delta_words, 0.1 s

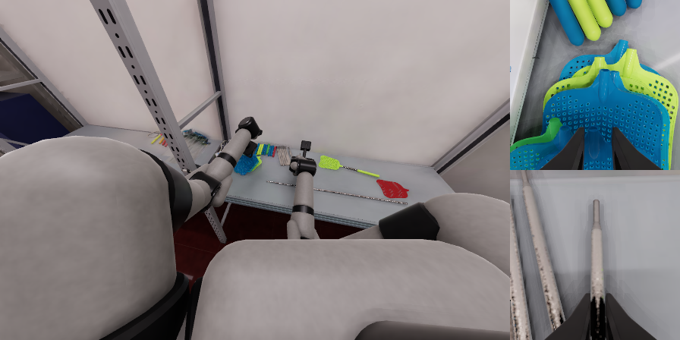R 234 516 551, 20 61 77, 97 0 -26, 10. L -33 482 577, 18 95 27, 76 4 -65, 18. Base. Camera 530, -1 72 70, 100 1 0

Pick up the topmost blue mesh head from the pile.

R right 3 up 5 away 1 tipaway 1 close 1 L tipaway 0 close 1 B500500500
